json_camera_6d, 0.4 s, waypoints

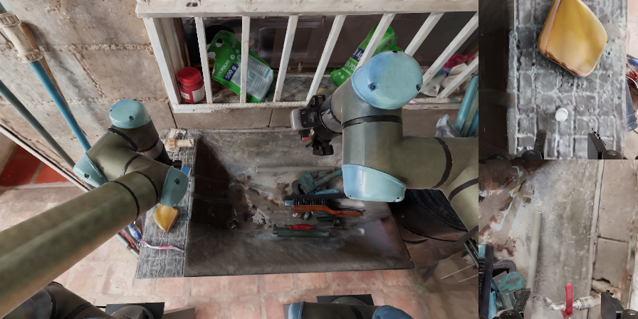R 187 -70 599, -3 10 99, -11 -99 9, 60. L -245 60 756, -1 52 85, -100 2 -3, 37. Camera 773, 1 -52 -85
{"right": {"position": [0.187, -0.070, 0.599], "rotation": [-0.993, 0.108, -0.040, -0.111, -0.990, 0.093], "gripper": 0.060}, "left": {"position": [-0.245, 0.060, 0.756], "rotation": [0.029, 0.855, -0.518, -0.999, 0.018, -0.026], "gripper": 0.037}}

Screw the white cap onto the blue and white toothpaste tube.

{"right": {"position": [0.187, -0.070, 0.598], "rotation": [-0.993, 0.108, -0.040, -0.111, -0.990, 0.092], "gripper": 0.060}, "left": {"position": [-0.244, 0.105, 0.819], "rotation": [0.029, 0.849, -0.527, -0.999, 0.018, -0.027], "gripper": 0.036}}
